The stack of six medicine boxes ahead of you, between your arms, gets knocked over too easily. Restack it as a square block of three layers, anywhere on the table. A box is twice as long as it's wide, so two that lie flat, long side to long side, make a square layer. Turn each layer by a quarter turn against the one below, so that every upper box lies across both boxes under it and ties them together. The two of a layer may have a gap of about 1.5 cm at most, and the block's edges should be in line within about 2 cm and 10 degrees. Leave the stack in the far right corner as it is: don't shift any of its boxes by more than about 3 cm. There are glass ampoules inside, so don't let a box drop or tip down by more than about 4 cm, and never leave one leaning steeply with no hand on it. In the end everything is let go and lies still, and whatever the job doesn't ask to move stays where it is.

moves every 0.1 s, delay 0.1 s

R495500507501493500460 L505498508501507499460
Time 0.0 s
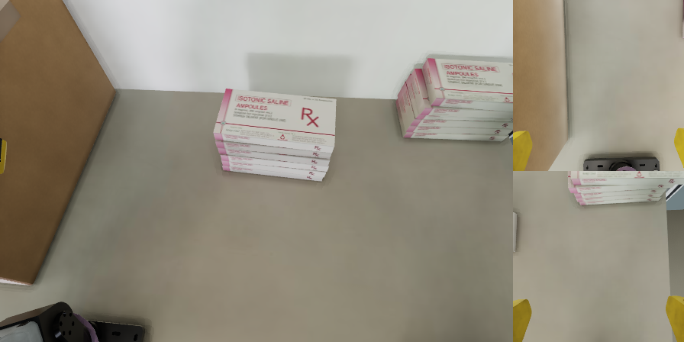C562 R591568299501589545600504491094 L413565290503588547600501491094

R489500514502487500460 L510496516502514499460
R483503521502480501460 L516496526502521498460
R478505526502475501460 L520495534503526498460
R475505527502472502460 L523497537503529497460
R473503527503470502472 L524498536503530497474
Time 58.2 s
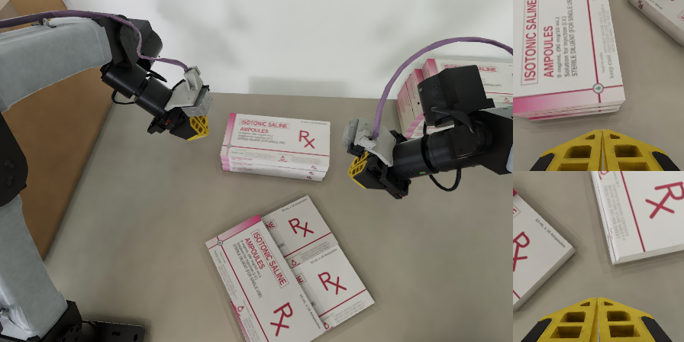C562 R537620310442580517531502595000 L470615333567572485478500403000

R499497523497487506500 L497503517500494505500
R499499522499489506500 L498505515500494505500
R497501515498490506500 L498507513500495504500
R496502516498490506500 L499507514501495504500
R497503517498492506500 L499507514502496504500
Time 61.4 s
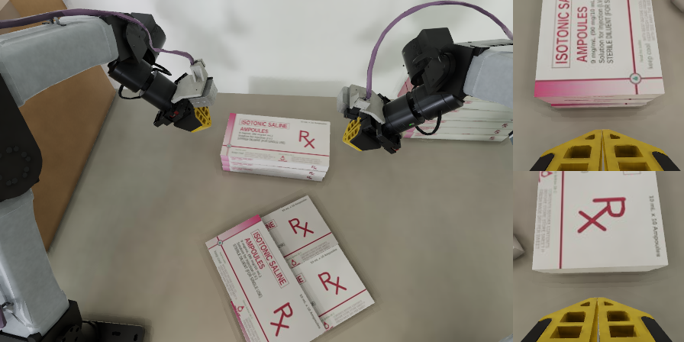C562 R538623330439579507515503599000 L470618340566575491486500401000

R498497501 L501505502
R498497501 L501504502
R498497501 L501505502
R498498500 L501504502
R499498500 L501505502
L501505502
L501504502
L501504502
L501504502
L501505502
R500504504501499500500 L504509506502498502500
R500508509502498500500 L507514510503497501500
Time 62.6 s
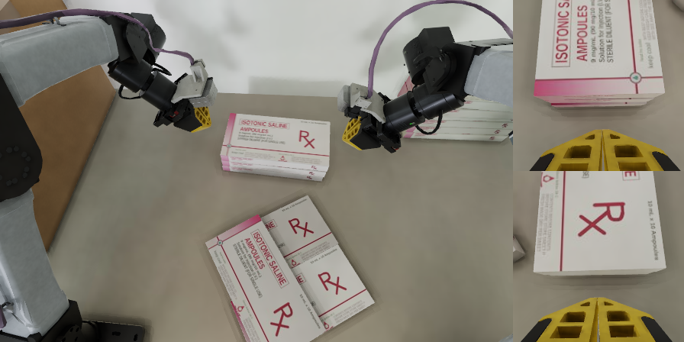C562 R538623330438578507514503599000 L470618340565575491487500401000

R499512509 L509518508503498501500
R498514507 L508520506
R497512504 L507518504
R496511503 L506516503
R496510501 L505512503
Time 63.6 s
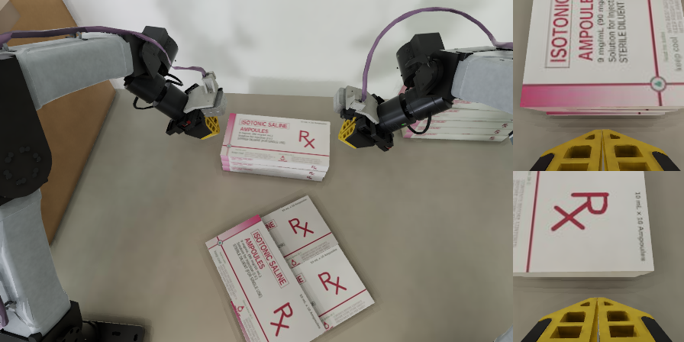C562 R537628334438578508513500599000 L473626341565575492488500401000

R495508492496500500500 L502504502
R495507492496500500500 L502504502
R496507492496500500500 L502504501
R496507492497500500500 L502504501
R496507492497500499500 L502504501
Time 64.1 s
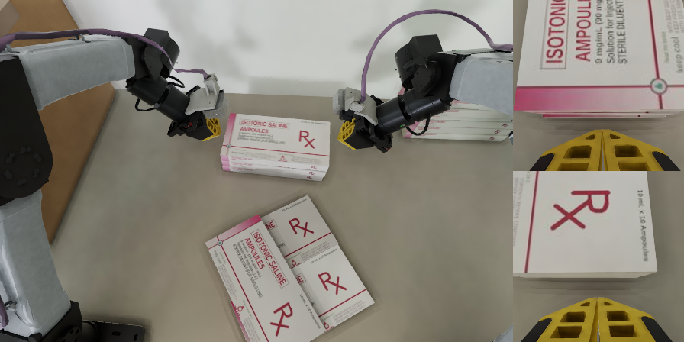C562 R537629334437578508513500599000 L474626341565575492488500401000

R496507493497500499500 L501504501
R496507492496500499500 L501504501
R496507493496500499500 L502504501
R497507493497501499500 L502504501
R497507493497501499500 L502504501
R497507493497501500500 L502504501
R497506493497500499500 L502504500
R497506493497500499500 L501504500
R497506493496500499500 L500503500
R497506493497500499500 L500502500
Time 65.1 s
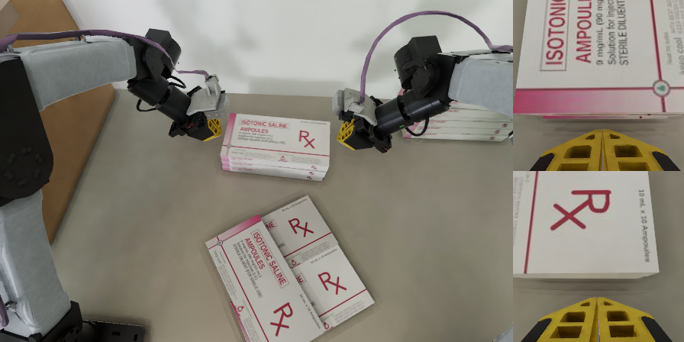C562 R537629334437578508513500599000 L474627341565576493488501401000

R497506493497500499500
R497505494
R497506493497501499500
R497505494497501499500
R497505493497500499500
R497506493497500499500
R497506493497500499500
R497506493497500499500
R497506493497500499500
R497506493497500499500
R497506493497500499500
R497506493497500499500
R497505493497501499500
R499504495
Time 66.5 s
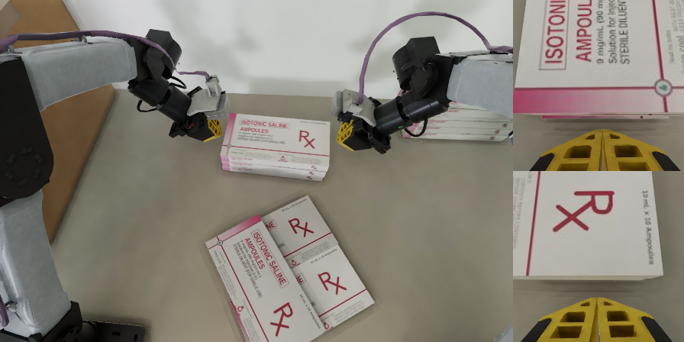C562 R536629333437578507512501599000 L474627341565576493488501401000

R500502498
hold
hold
R496500498500499500500 L504500498499501500500
R490500496500497500500 L507500496499502500500
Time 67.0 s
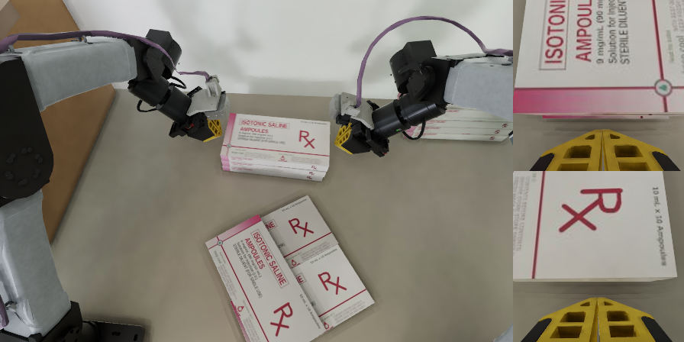C562 R536630332437578506513503599000 L474627341565576493488501401000

R486500495500496500500 L511500494499503500500
R484500495500496500500 L513498494499504500500
R484492499503498503500 L515491495500503496500
R481485503505499507500 L519485496500503492500
R479480503506499509500 L523480495500503489500
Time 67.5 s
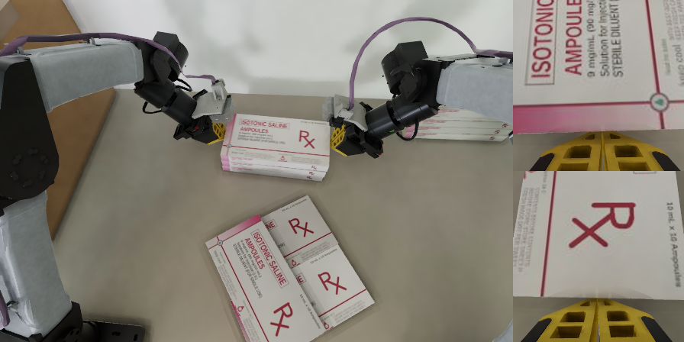C562 R533631331437578504510503599000 L476628340564576491486500401000

R476474504507498511500 L526475494500504487500
R479465503507498510500 L524464494499504487500
R482457503506499509500 L522453494499503487500
R482448503508499509500 L523445492500505487500
R482440503509500509500 L525441489501506486500
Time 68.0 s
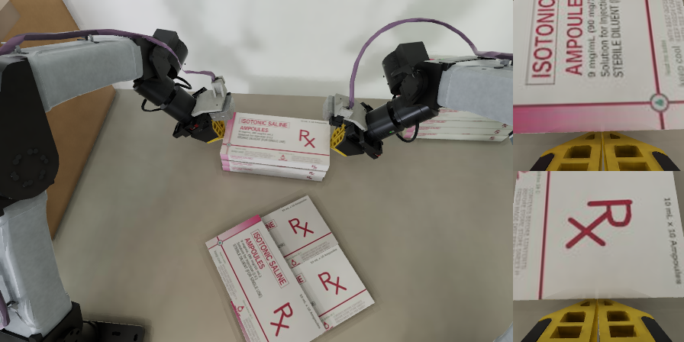C562 R532630331437578505514505599000 L476626340564576490486498401000

R482444500511503509500 L529443485502509486500
R482450496513506509500 L532446481503511486500
R485461486512511509500 L536451477504514485500
R487469481512514508500 L539456473503515485500
R488471480512516508500 L539459472503515485500
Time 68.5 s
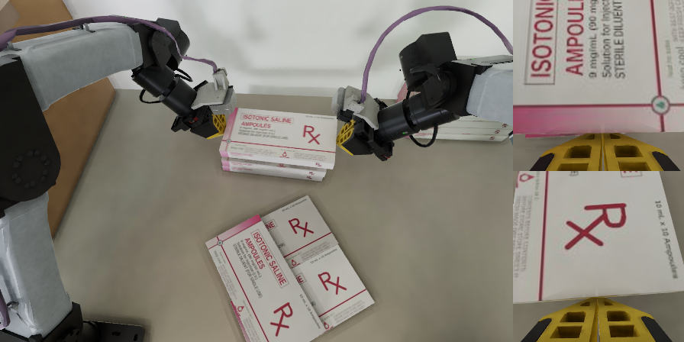C562 R533621325437577515525502597000 L478621337563577485482496402000

R489470483513516508500 L539460472502515484500
R489468486514517509500 L540462472501515484500
R490468487515518509500 L540464470500515484500
R491467488515519509500 L540466469499514485500
R492466490515520509500 L540469467497514485500
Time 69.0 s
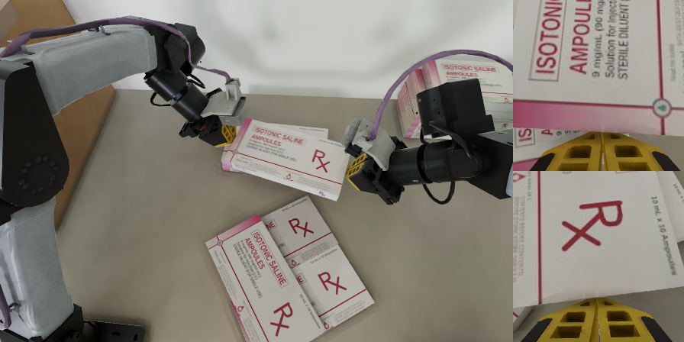C562 R536622308444578528548503588000 L483620331560577477469496405000

R493465492516522510500 L540470466496514485500
R493464493516523510500 L539471465496514486500
R495466491515524510500 L539471464495513486500
R497467491514525510500 L539473463494513487500
R497467491514527511500 L538473462493513487500
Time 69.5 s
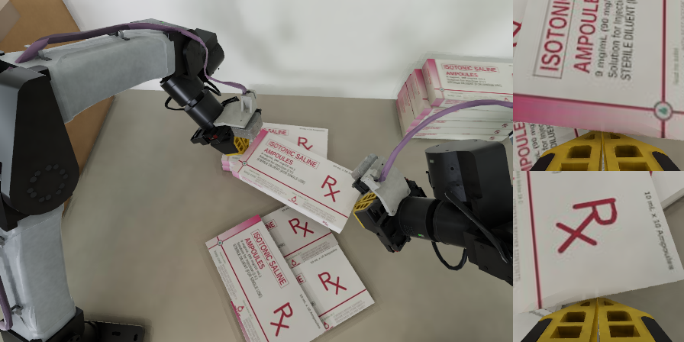C562 R537622293454578542569502573000 L490620324557576470458497409000

R498467491514529512500 L538474461492513488500
R498467491513531513500 L537476459491513488500
R500467492513533515500 L537478457491513489500
R500468492513535516500 L536479456490513490500
R501470492513536517500 L536479455489513490500
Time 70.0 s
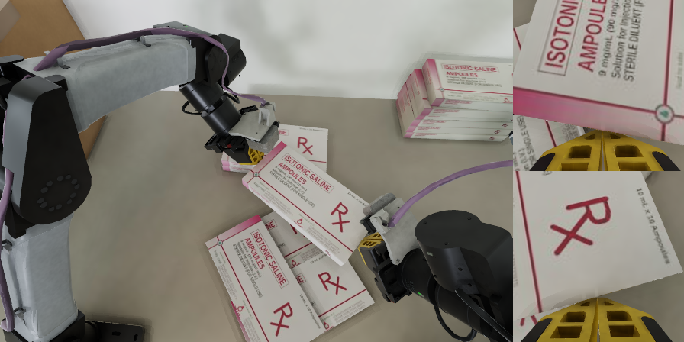C562 R538622278467578553585500552000 L497619317554576464447498415000

R498469491513536518500 L535479454489513491500
R497468492513537519500 L534479453488513491500
R494469491514535519500 L534479452488513491500
R491467492516533519500 L534480453489513491500
R484473495516527520500 L531490457490511491500
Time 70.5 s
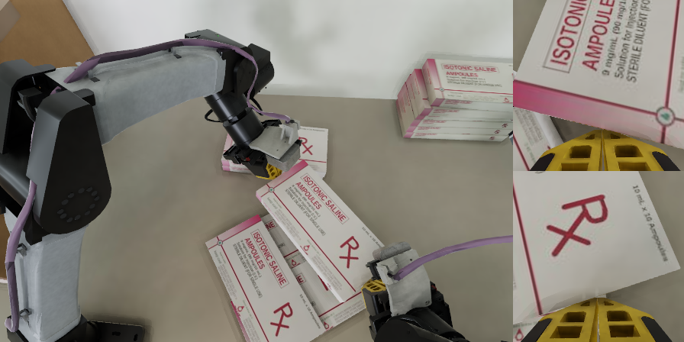C562 R539624262480579559595500532000 L506620309549576458436498423000

R480479498516523521500 L530499460490510491500
R477491504516518521500 L522508463490508491500
R474499508516513520500 L514515464490507491500
R474497513517510519500 L509510467489505492500
R472493515517507517500 L504501470490504492500
